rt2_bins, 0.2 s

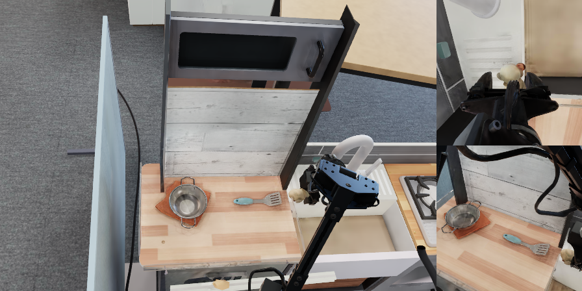R 306 -161 30, 19 -4 -98, -98 9 -19, 56. Camera -196 252 913, 59 -17 -79, -11 -99 13

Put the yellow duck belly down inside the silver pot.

0 129 128 121 128 129 128 19
